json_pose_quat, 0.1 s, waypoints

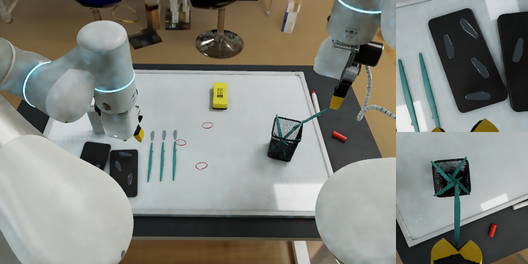R 647 -340 230, -1 1 -100, 91 -42 -1, 6. L 674 195 68, 1 0 -100, 33 94 0, 23. Camera 61 34 836, 64 -3 -77, -3 -100 1
{"right": {"position": [0.647, -0.340, 0.230], "rotation": [0.008, -0.842, -0.540, 0.001], "gripper": 0.006}, "left": {"position": [0.674, 0.195, 0.068], "rotation": [0.003, 0.167, 0.986, 0.001], "gripper": 0.023}}

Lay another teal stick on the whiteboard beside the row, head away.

{"right": {"position": [0.645, -0.348, 0.263], "rotation": [0.003, -0.842, -0.539, 0.000], "gripper": 0.000}, "left": {"position": [0.612, 0.308, 0.069], "rotation": [0.003, 0.255, 0.967, 0.002]}}
